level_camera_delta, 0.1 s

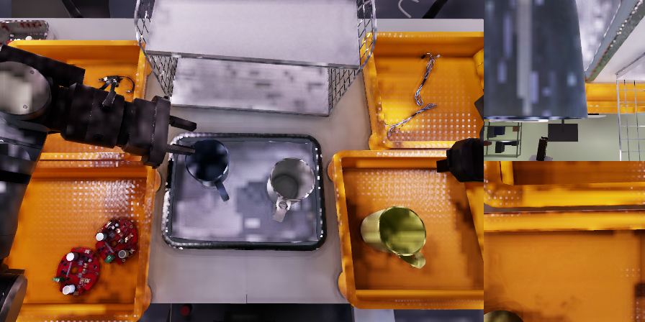R 378 446 121, -2 99 13, 100 2 -3, 45. L -94 463 180, 83 56 -1, 0 1 100, 35. Camera 602, 0 96 28, 100 0 0

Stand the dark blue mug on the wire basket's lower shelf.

L509506504501500500499
